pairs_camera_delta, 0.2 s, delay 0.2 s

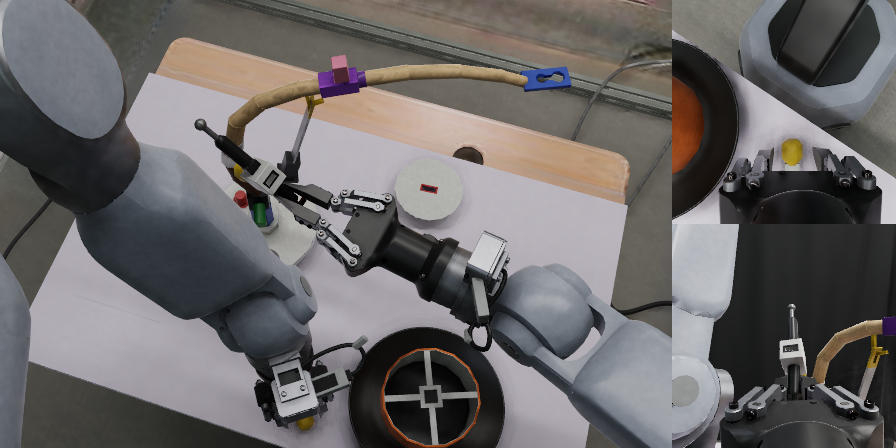R -55 -33 748, -88 -44 19, 47 -84 27, 15. L -44 260 938, 9 60 79, -95 28 -11, 45. Camera 983, 0 -39 -92

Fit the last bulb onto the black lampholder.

R: position x=+0 y=+0 z=+0 rotation rx=-0.1 ry=+0.0 rz=-0.1 grip=-15 | L: position x=+1 y=+2 z=+4 rotation rx=+0.3 ry=+0.2 rz=+0.4 grip=-45
